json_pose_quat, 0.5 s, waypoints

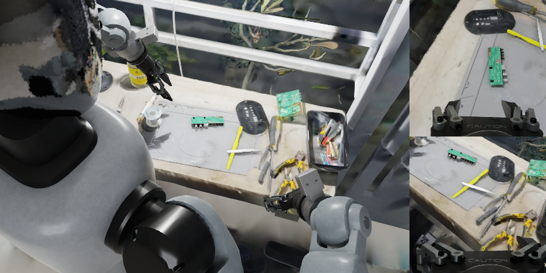R 380 -239 138, 45 48 -75, 83 -54 15, 101. L 495 227 122, 30 -36 -88, -76 -65 0, 68. Camera -116 -326 984, 49 33 -80, 57 -82 1
{"right": {"position": [0.380, -0.239, 0.138], "rotation": [0.103, -0.811, -0.467, -0.338], "gripper": 0.101}, "left": {"position": [0.495, 0.227, 0.122], "rotation": [0.102, 0.882, -0.406, 0.218], "gripper": 0.068}}

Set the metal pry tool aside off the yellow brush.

{"right": {"position": [0.427, -0.190, 0.124], "rotation": [0.125, -0.727, -0.620, -0.269]}, "left": {"position": [0.493, 0.229, 0.123], "rotation": [0.102, 0.882, -0.405, 0.218]}}
